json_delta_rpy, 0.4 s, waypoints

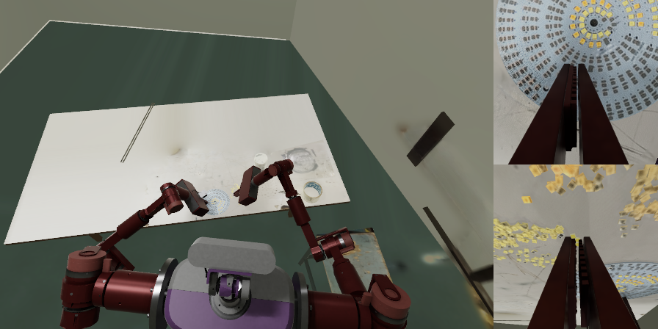R 513 47 16, 3 51 -86, -100 5 0, 1. L 450 189 18, 28 -33 -90, -77 -64 0, 0. Camera -92 -26 1171, 56 3 -83, 10 -99 3

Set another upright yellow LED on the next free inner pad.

{"right": {"position": {"x": -2.2, "y": 1.8, "z": 10.0}, "rotation": {"roll": -0.2, "pitch": 0.1, "yaw": 7.7}, "grip": 0.00}, "left": {"position": {"x": -0.1, "y": -0.2, "z": -0.1}, "rotation": {"roll": -0.3, "pitch": -0.4, "yaw": 0.0}}}
